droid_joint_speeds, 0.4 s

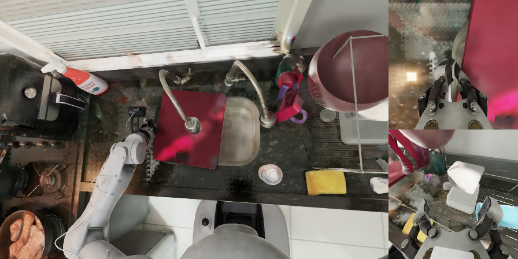R joints -95 -70 148 -117 -15 -47 72, 359 -448 176, 89 37 -27, 37 -93 -3, 121. L joints 69 -30 -68 -107 29 27 -57, 467 371 19, 54 1 -84, 3 -100 0, 0. Camera 313 -9 879, 15 22 -96, 2 -98 -22

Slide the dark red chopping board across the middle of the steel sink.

[0.00, 0.00, 0.00, 0.00, 0.00, 0.00, 0.00, 0.00, -0.01, -0.03, 0.04, -0.06, 0.05, 0.08, -0.03, 1.00]
